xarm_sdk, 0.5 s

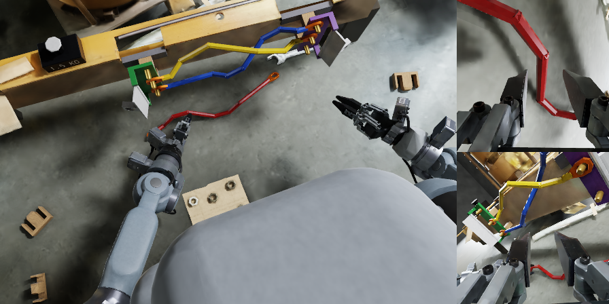R 275 -318 284, 81 59 -6, 45 -67 -59, 25. L 420 27 55, 64 -47 -61, 40 -48 78, 33. Camera 101 23 1206, 16 -6 -98, -35 -94 0
right.set_servo_cartesian([275.4, -318.2, 284.2, -95.9, -53.8, -49.1])
right.set_gripper_position(210)
left.set_servo_cartesian([420.1, 26.9, 55.4, 128.0, -6.8, 48.4])
left.set_gripper_position(280)

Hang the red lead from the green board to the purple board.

right.set_servo_cartesian([275.5, -318.3, 284.3, -95.9, -53.8, -49.0])
left.set_servo_cartesian([435.8, 17.0, 39.8, 128.8, -6.9, 48.3])
left.set_gripper_position(285)
